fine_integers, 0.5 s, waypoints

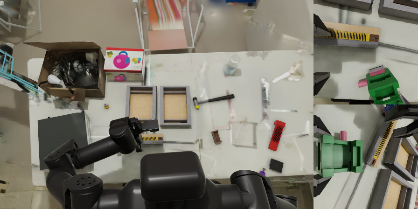R 140 -37 60, 64 30 -71, 43 -90 0, 66. L 262 116 87, -23 -19 -95, -96 -10 25, 66. Camera 36 23 1308, 33 0 -94, -3 -100 -1
14046,-3740,5966,-26925,-6056,-11154,6625,26202,11638,8728,21287,-18779,-643,6581

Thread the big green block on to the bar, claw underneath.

14051,-3772,5989,-26911,-6082,-11122,2519,28079,13978,8528,21727,-20356,187,6566
